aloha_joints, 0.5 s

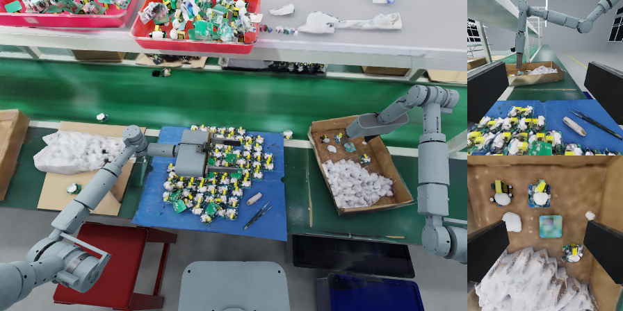R joints 155 -73 -87 -61 12 93 -18, 683 -466 86, 19 -1 -98, 13 -99 4, 88. L joints -130 -92 112 -66 -96 74 98, 551 -3 195, -9 -100 0, -100 9 0, 88. Base. Head 0 62. Camera 220 -2 815, 47 0 -88, 0 -100 0
[-2.267, -1.602, 1.949, -1.157, -1.683, 1.299, 1.705, 1.00, 2.700, -1.277, -1.525, -1.071, 0.217, 1.632, -0.310, 1.00, 0.000, 0.000, 0.000, 0.001, 1.081]

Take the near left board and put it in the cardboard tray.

[-2.267, -1.602, 1.949, -1.157, -1.683, 1.299, 1.705, 1.00, 2.730, -1.274, -1.482, -1.207, 0.194, 1.773, -0.316, 1.00, 0.000, 0.000, -0.002, 0.000, 1.080]
